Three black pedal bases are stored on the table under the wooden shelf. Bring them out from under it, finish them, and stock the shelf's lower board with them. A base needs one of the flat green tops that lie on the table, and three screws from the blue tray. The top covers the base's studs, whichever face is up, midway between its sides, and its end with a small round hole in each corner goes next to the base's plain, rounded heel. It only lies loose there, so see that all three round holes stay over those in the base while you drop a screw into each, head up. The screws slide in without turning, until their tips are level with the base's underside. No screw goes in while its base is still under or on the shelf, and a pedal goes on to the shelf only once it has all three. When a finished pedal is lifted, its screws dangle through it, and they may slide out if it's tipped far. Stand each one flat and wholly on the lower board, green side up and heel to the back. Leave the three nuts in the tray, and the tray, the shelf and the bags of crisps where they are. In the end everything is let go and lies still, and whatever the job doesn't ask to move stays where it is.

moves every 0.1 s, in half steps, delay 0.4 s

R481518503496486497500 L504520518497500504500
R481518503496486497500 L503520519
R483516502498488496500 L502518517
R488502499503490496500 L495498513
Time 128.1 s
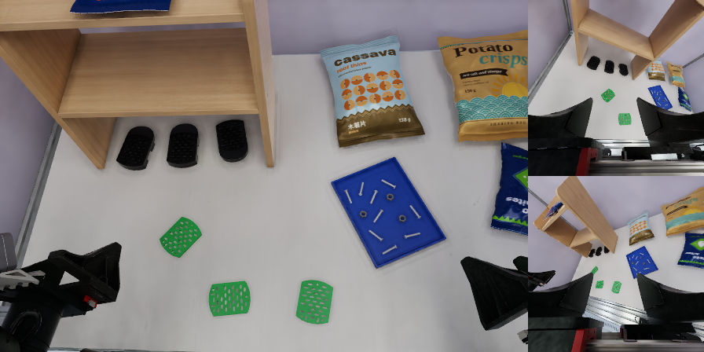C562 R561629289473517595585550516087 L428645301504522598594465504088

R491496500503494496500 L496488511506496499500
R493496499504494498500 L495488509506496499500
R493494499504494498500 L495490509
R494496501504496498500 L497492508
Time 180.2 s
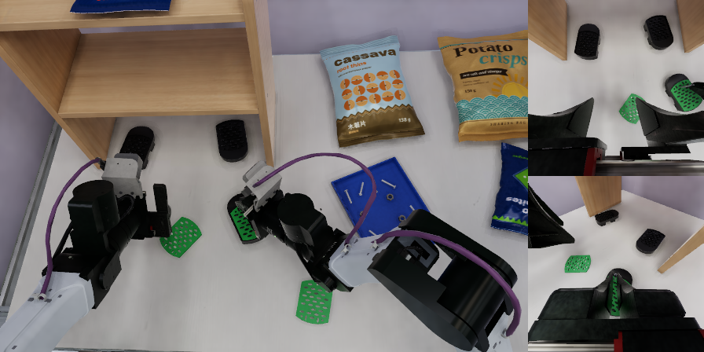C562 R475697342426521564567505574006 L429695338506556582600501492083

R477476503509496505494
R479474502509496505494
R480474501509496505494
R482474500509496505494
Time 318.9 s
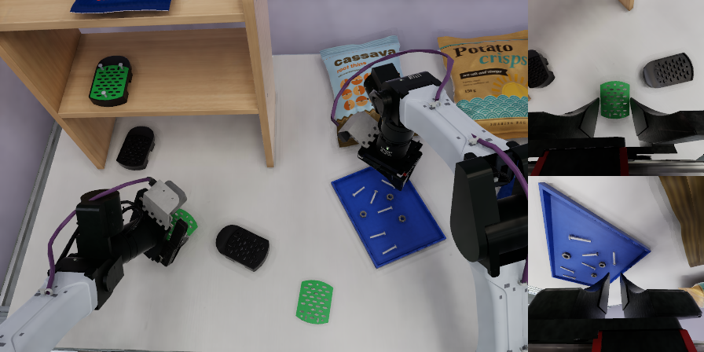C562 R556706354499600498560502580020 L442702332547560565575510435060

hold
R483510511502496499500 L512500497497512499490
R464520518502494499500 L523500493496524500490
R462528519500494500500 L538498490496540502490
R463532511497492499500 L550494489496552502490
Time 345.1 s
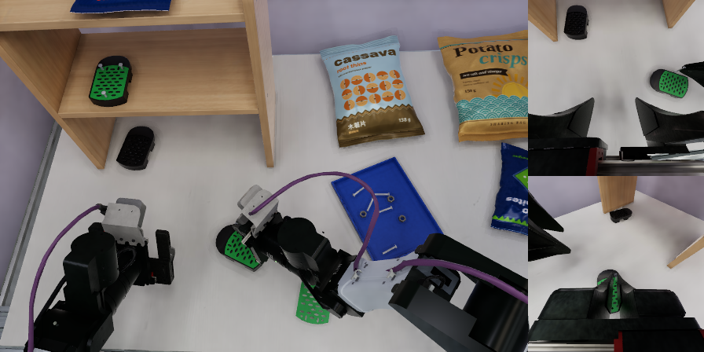C562 R475694329422522559561502579006 L433694318512555582599500486082

R490472503507498510494
R490476503506498508494
R488478503506498508494
R488478503506498508494
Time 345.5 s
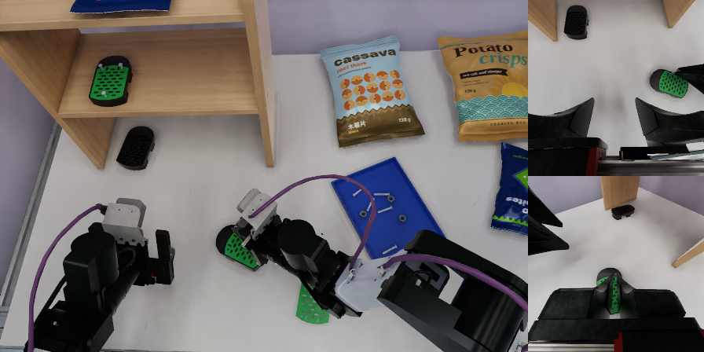C562 R474697329422523558560502580006 L433694318512555582599500486082

R488474503506498508494
R489466505507498510494
R489464505507498510494
R489464505507498510494
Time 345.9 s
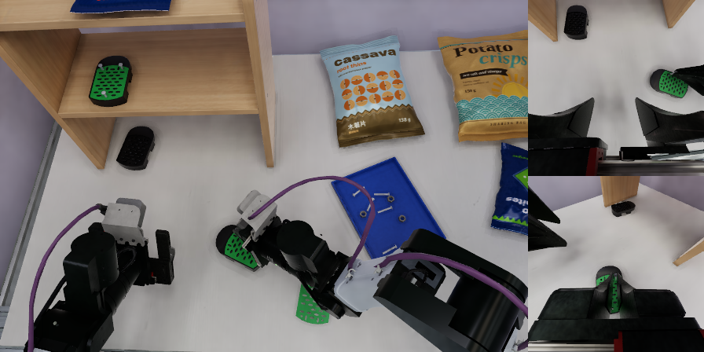C562 R474699328422525558560502580006 L433694318512555582599500486082

R488464503507498510494
R488464503507498510494
R488466503507498510494
R488466503507498510494
R490470503506498508494
R493474504505498506494
R496482502504498505494
R498486501
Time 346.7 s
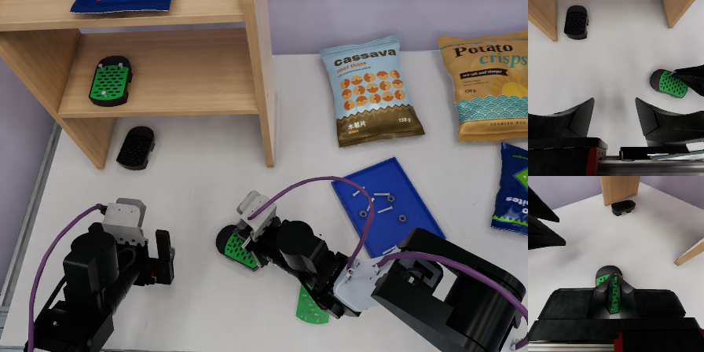C562 R474699329422524557560502580006 L433694318512555582599500486082

R500488500
R501492502
R501494502
R503494501
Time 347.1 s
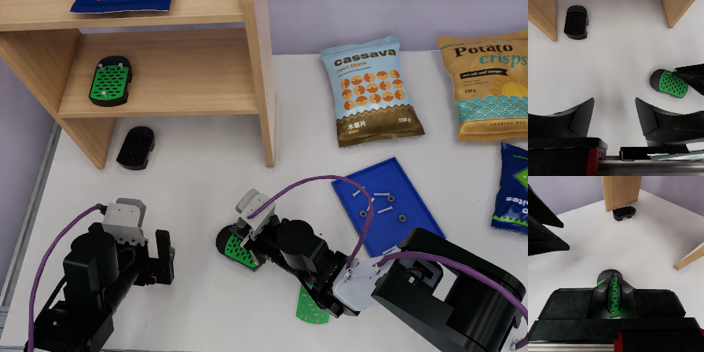C562 R473697329421521557559502581006 L433694318512555582599500486082

R503496501
hold
hold
R502506499
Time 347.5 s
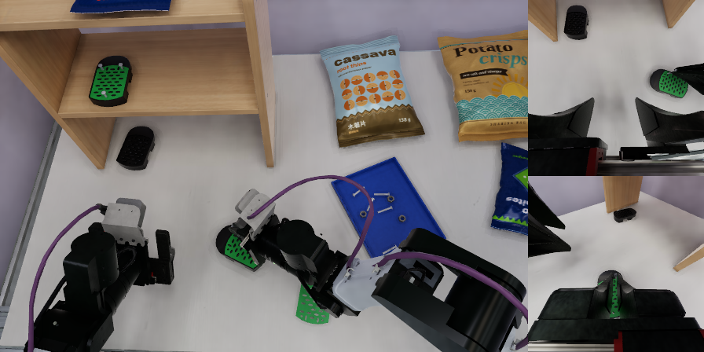C562 R473696329420520557558501581006 L433694318512555582599500486082

R502506499
R502506499
R502506499
R502506499
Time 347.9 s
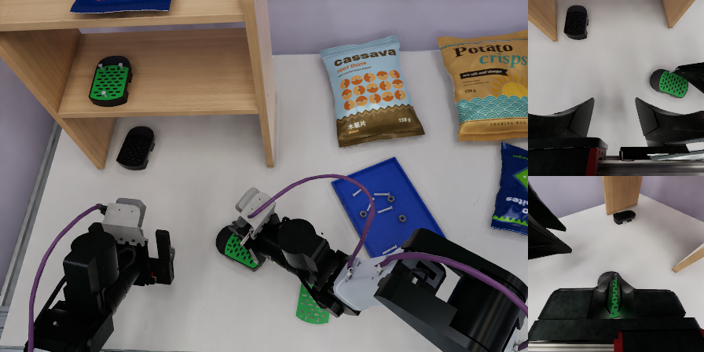C562 R473695329420519557558501581006 L433694318512555582599500486082

R502510499502500495494
R504514500505500491494
R503514501505500491494
R503514501504500494494
R502514499
R502514499
R502514499
R502514499
R502512499
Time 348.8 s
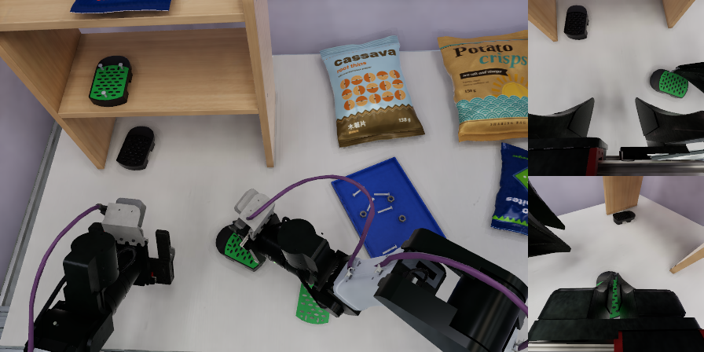C562 R473695330420519557558498582006 L433694318512555582599500486082

R502512499
R502512499
R502512499
R502512499
R503510501
R503508501
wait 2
